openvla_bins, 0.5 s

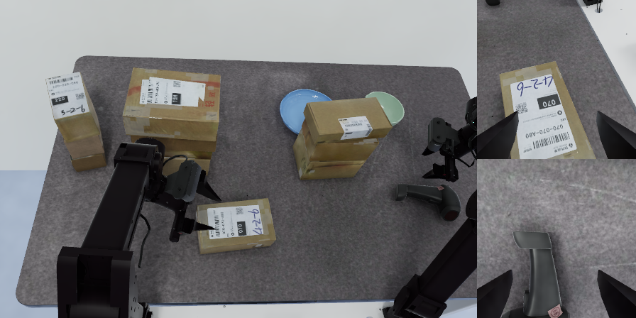R 501 15 989, -28 45 85, 25 -81 52, 72. L -56 116 798, 74 42 52, -17 87 -46, 64. Camera 911, 11 -54 -84

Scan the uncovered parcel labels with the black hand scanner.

138 148 136 119 140 107 205 90 145 149 131 126 100 180
